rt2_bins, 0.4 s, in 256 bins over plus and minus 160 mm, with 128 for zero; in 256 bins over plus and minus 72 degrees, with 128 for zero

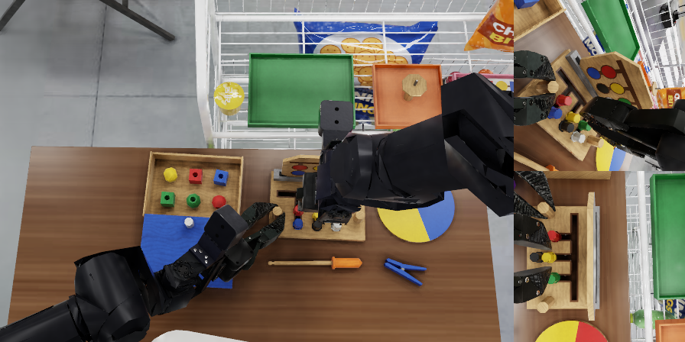R 402 -125 71, 11 -1 -99, -6 -100 0, 25. L 398 -50 49, 56 -62 -55, -74 -67 1, 16. Camera 148 -12 1070, 31 0 -95, -2 -100 0

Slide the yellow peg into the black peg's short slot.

0 127 128 129 128 128 128 183 128 127 129 128 128 128 255
